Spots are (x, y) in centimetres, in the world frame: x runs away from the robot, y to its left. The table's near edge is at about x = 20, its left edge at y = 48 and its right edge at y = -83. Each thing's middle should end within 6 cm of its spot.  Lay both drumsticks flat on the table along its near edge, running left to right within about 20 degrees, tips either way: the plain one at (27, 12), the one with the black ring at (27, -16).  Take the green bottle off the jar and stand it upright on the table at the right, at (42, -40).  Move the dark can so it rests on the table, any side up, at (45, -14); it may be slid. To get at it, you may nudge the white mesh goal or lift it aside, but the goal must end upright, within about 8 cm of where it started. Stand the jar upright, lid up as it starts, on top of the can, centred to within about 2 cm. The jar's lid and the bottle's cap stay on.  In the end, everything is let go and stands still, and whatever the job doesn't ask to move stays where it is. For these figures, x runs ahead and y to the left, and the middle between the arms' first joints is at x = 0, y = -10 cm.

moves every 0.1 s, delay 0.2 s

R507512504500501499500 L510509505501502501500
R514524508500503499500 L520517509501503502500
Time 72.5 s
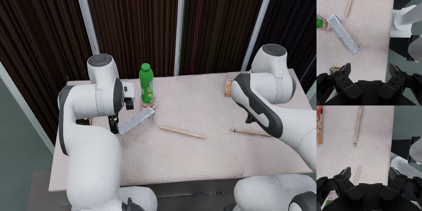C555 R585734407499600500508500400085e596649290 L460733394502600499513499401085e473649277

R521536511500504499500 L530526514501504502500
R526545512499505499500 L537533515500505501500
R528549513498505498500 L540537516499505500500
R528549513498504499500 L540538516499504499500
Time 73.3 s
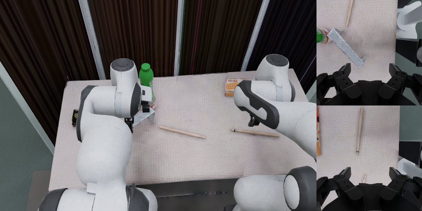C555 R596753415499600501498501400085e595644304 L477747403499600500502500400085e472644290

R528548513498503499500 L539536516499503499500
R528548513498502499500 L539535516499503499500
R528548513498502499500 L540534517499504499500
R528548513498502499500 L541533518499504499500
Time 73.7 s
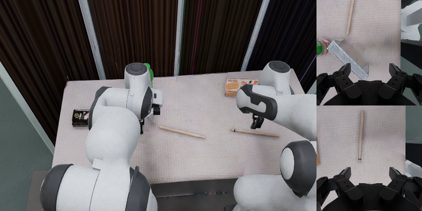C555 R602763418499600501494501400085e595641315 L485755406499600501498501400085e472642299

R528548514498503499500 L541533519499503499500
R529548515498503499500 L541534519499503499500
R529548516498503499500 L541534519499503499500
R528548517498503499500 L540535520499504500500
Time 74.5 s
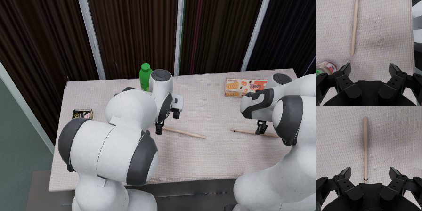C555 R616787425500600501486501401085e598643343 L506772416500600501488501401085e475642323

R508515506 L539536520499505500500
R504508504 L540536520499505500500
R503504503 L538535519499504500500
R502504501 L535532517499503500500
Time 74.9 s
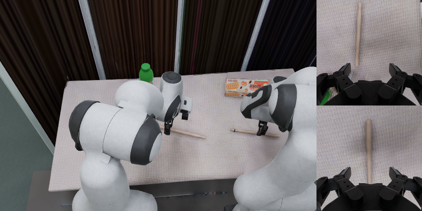C555 R619793427501600500485500401085e599645352 L515780420500600501482501402085e477645336

R502503500 L530528515
R502503499 L522520511500501500500
R501502500 L518517510500501500500
L515514509
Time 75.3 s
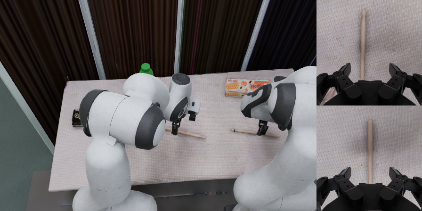C555 R619794428500600500485500401085e599646353 L524788424501600500478500402085e480649347

L514513508500501501500
L513513507
L513512506
L512512506500501501500
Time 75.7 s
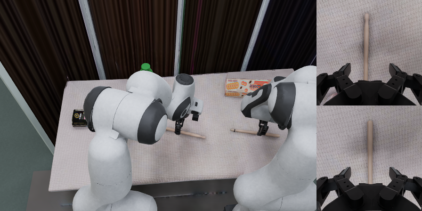C555 R619794428500600500485500401085e599646354 L527790426500600499477500403085e481651351

L511512506
L509512506
L507510504
L505508504
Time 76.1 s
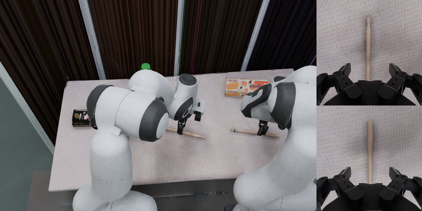C555 R619794428500600500485500401085e599646354 L529792427500600499475499403085e482652353

L503507503
L502505503
L502505502
L502505502
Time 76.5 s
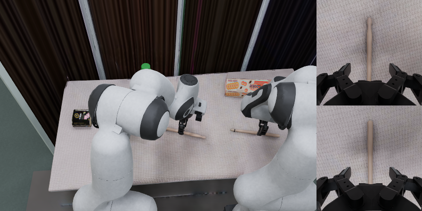C555 R619794428500600500485500401085e599646354 L530792427500600499475499403085e482653355

L502505501
L502504501
L501502501
hold
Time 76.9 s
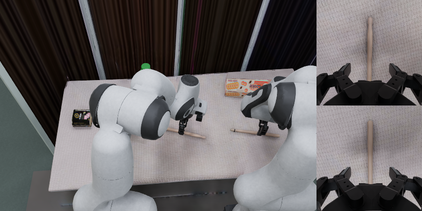C555 R619794428500600500485500401085e599646354 L530793428500600499476499403085e483654355

hold
hold
hold
hold
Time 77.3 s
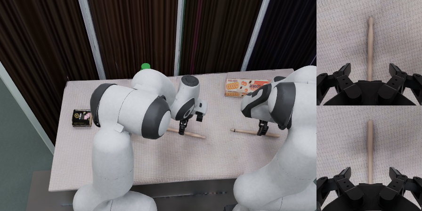C555 R619794428500600500485500401085e599646354 L530794428500600499476499403085e483654356

hold
R499509499500500500463 L499509499501501499463
R499518499500500500463 L498517499501501499463
R499521498500500500466 L497520499500501499466
R500525497499499500475 L497523497499501500475
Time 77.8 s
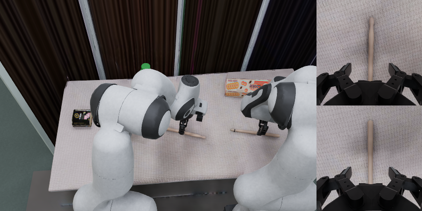C555 R619794428500600500485500401073e599646355 L531794429500600500476500403072e483655356

R501525496499499500484 L498521496499500500485
R502522497499499500493 L499518497500500500494
R503518498 L500514498
R503516499 L501512499
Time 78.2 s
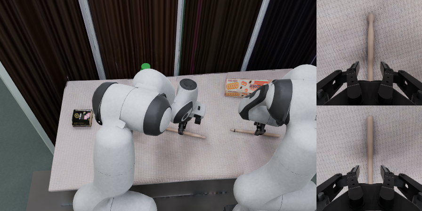C555 R618800428500600500485500401048e599648359 L530801428500600500475500403048e484657360

R503514500 L500511499
R503514501 L500511500
R503515501 L500511500
R503514502 L501509500
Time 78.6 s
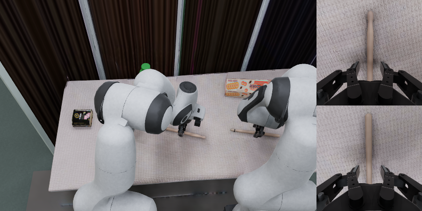C555 R618803427500600500485500401048e599650362 L530804428500600500475500403047e484659362

R504511502 L501507500
R504508502 L501504501
R504506502 L501502501
R503505502 L501501502
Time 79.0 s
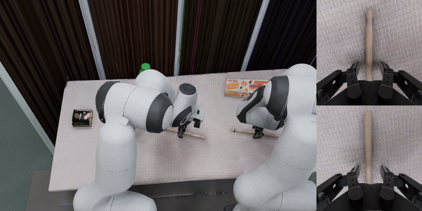C555 R618805427500600500485500401048e599651364 L530806427500600500475500403047e485659363

R503505502 L501501502
R503505501
R502504501
R501502501
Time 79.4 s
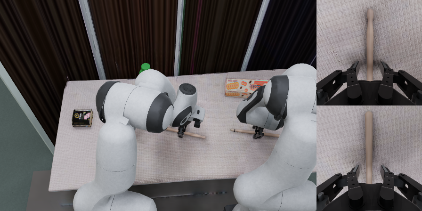C555 R619806427500600500485500401048e600651365 L530806428500600500475500403047e485660363

hold
hold
hold
hold
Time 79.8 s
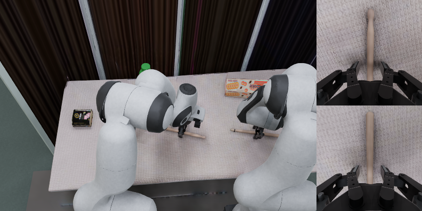C555 R619807428500600499486499401048e600652366 L530806428500600500475500403047e485660363

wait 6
R500499499500500500460 L500500499500500500460
R500499499500500500460 L500500499500500500460
R500499499500500500460 L500500499500500500460
R500499499500500500464 L500500499500500500465
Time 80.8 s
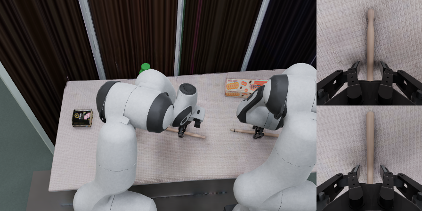C555 R619807428500600499486499401036e600652366 L530806428500600500475500403035e485660363

R500499499500500500473 L500500499500500500474
R500499499500500500481 L500499499500500500484
R499489499500500500486 L499490499500500500486
R499479499500500500486 L499480498500500500486
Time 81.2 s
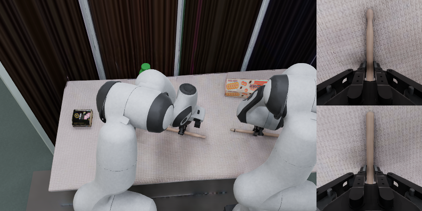C555 R619806428500600499486499401014e600651365 L530806428500600500475500403014e485660363

R488476493500499500486 L494476487500499500486
R477475487 L490474475499497500490
R464481479499497500490 L484478458498496500490
R455487473499497500490 L479484447498494500490
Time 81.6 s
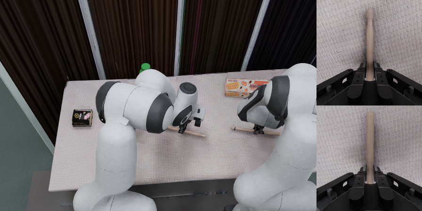C555 R618802429500600501486501401014e599650362 L530803428501600502475502403014e484658360

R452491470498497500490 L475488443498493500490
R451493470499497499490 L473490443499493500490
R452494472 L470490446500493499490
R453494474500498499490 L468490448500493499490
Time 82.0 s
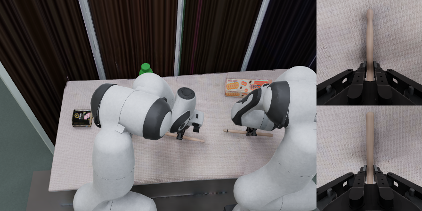C555 R603800421499600499491499400012e595646355 L524801413499600500481500402014e483652352

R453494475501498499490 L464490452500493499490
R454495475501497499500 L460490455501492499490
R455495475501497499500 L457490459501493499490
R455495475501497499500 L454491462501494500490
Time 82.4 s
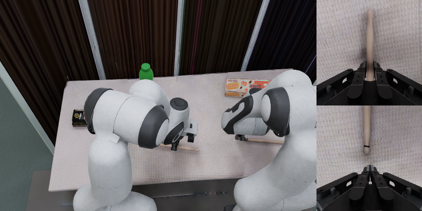C555 R591800416499600498494498400001e592645351 L517801402500600499487499401014e481648345

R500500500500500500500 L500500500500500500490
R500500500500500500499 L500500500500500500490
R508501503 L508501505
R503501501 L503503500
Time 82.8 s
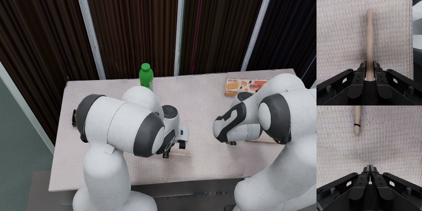C555 R584799412499600498497498400001e590644349 L511800397500600500491500400014e479646340

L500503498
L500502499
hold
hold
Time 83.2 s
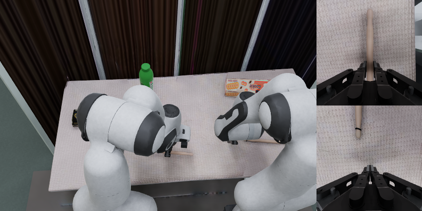C555 R584799412499600498496498400001e591644349 L512800397500600500491500400014e479646341

R514500502500501499540 L486500496
R528499503501502499540 L472499492499498500490
R541497504501502499540 L459498488499497500490
R548496504501501499536 L451496484500496500490
R550494504501501499528 L448493482501496500490
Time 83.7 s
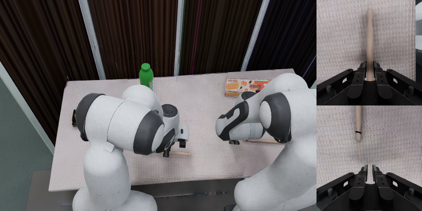C555 R591799413499600499494498400024e592644349 L506801397500600498495498400014e477646340

R549493504501500499519 L448491481502496500490
R547493504500500499511 L447490482502496500490
R547492504 L447489482502496500490
R547492503 L447489482501496500490
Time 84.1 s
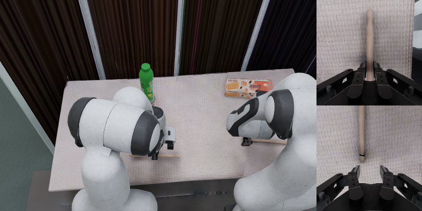C555 R604798414500600500492500400048e595644349 L494801393500600497500497400014e475644337

R547492503499500499500 L448490482500496500490
R547493502 L450492482498496500490
R544494502 L455494482497496500490
R533496501 L466495484497498500490
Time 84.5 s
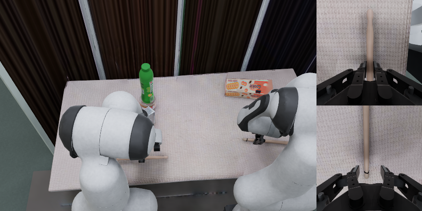C555 R619796416500600501491501400048e599644348 L477800389500600496507496400014e472643332

R529498501 L479500487
R524499501498500500500 L488503490
R522500500 L493505491
R521501500 L494507493500502500490
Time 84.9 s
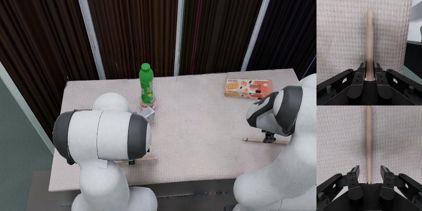C555 R627795416500600502491502400048e601644348 L471800387500600495510495401014e470643331

R518501500 L494508494
R512502500 L494509495
R507502500 L495510495
R504503500 L496511496501501500490
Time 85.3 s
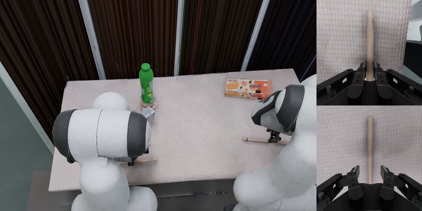C555 R631794416501600501491502400048e601644348 L471802386500600494509495401014e469643333

R503503499 L496512496
R503503499 L497511496502500500490
R502503499 L497508496
R502502500 L497505496
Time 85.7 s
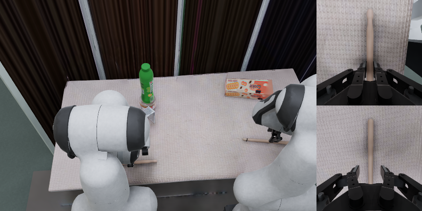C555 R632794416500600501491501400048e602644349 L470805386500600496508496400014e469644337

R502501500 L498502496
L498500497
L498500497
L498500496
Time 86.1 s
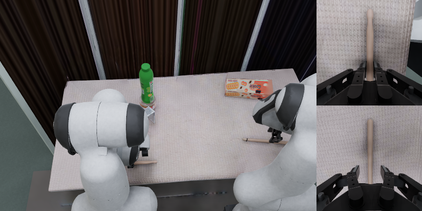C555 R632795416500600500491500400048e602645349 L470806386500600496508496400014e468645339

L499500496
L499500497
L500500497
L500500497
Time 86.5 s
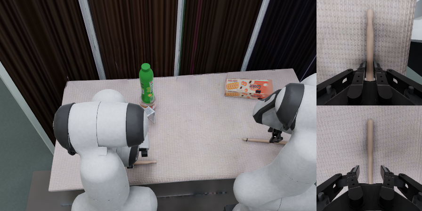C555 R632795416500600499491499400048e602645350 L470806386500600497509497400014e468645339

L500500497
L500500497
L500500497
L500500497
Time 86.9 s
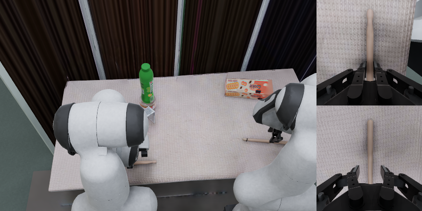C555 R632795416500600499491499400048e602645350 L470806386500600497509497400014e468645339

L500500497
L500500497
L501500498
hold
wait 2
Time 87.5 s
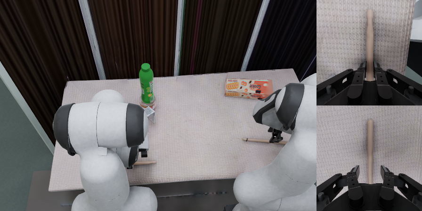C555 R632795416500600499491499400048e602645350 L470806385500600497509497400014e468645338

R500509499 L501500499499500500526
R500518498 L501500499499500500526
R500526498 L501500499499500500526
R500531500 L500499503500500500517
R500532501 L500487506499500500508
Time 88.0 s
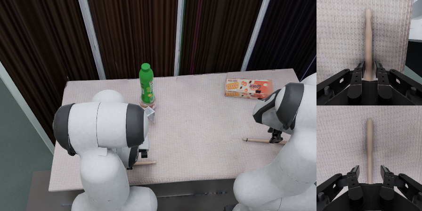C555 R632798416499600499491499400048e602646353 L470806383500600495508495400035e468644338

R501531502 L500475507498500500500
R502523503 L500463509
R503515505 L500454512
R504509506 L499452515504501500500
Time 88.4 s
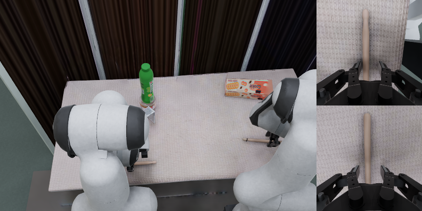C555 R631804414499600499491498400048e603648358 L470803383500600492509492401040e469643333

R503505507 L500456516505501499500
R503504506 L501462515506501499500
R502504506 L501473510505501499500
R502504504 L500479509504501499500
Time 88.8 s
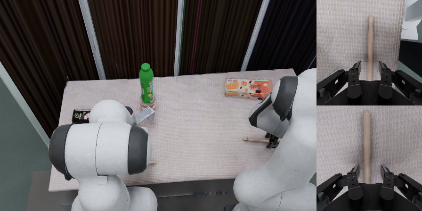C555 R632805415500600499491499400048e603649360 L470791388500600495510495401040e471641318

R502504503 L500482507
R501503501 L500484507
L500485507
L500485508
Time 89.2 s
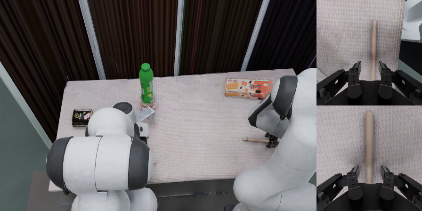C555 R632806416500600500491500400048e604650361 L470787389500600497510497401040e472641312

L500485509
L500485509502501499500
L500486509
L500489508
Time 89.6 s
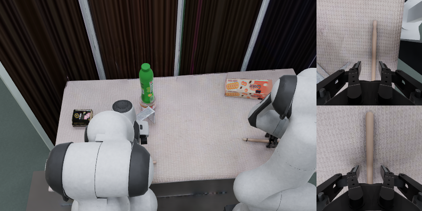C555 R632807416500600499491499400048e604650362 L470784390500600497510497400040e472641308

L500491506
L500493505
L500494505
L500495505
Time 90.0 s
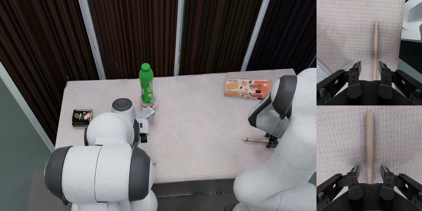C555 R632807416500600499491499400048e604650362 L470783390500600498510498400040e472641307

L500495505
L500496504
L500497503
L499498501
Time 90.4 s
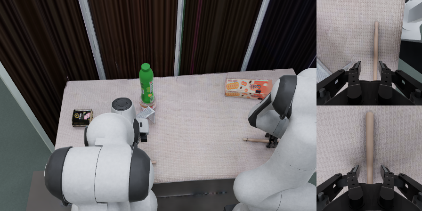C555 R632807416500600499491499400048e604650362 L470782391500600499509499400040e472641307

hold
hold
hold
hold
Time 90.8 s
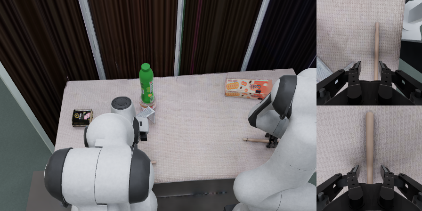C555 R632807416500600499491499400048e604650362 L470782392501600499509499400040e472641306

R500499500500499500460
R500499500500499500460
R500499499500499500460
R499500499500500500464
R499500499500500500473
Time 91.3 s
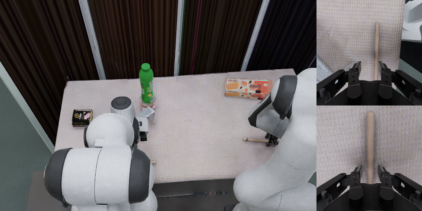C555 R632806416500600500491500400027e604650362 L470782392501600499509499400040e472641306

R499500499499500500482
R499490498499500500486
R498480498499500500486
R486477495499499500486
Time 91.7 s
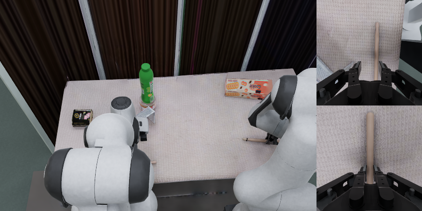C555 R632806416500600500491500400014e603649360 L470782392501600499509499400040e472641306

R474476491
R459483487500500500490
R451489483499499500490
R448494482
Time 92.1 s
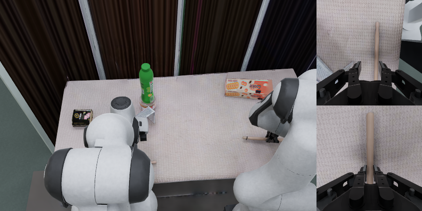C555 R628801416500600500494500400014e601647355 L470782392501600499509499400040e472641306

R448496482499499500490
R448497484
R449497485501499499490
R450497486
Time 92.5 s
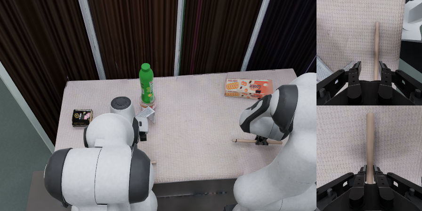C555 R614800411499600498496498400014e598644349 L470782392501600499509499400040e472641306

R450497486501499499490
R450497486
R450497487501499499490
R450498487
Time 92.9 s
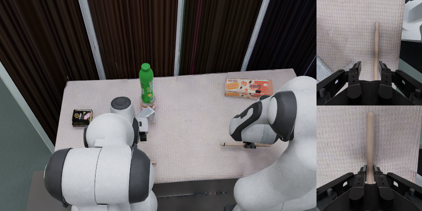C555 R599799407499600498499498400014e595643345 L470782391501600499509499400040e472641306

R450498487502499499490
R450498487
R450498486502499499490
R450498486
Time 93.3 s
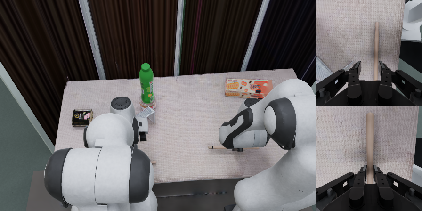C555 R583799402500600498502498400014e591642342 L470782391501600499509499400040e472641306

R450498486501499500490
R450498487
R450498487501500500490
R450498487
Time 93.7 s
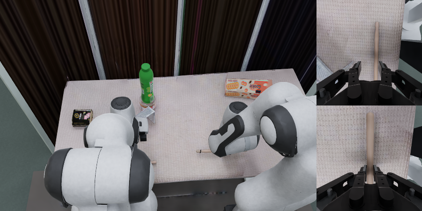C555 R571799399500600498505498400014e588642341 L470782391501600499509499400040e472641306

R449498487501500500490
R448498488
R448499489501500500490
R461499493
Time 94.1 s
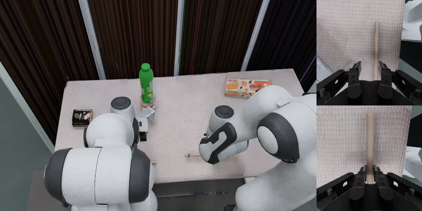C555 R557799394501600499508499400014e585642339 L470782391501600499509499400040e472641306

R464502494
R468504495
R468506495499501500490
R473512495
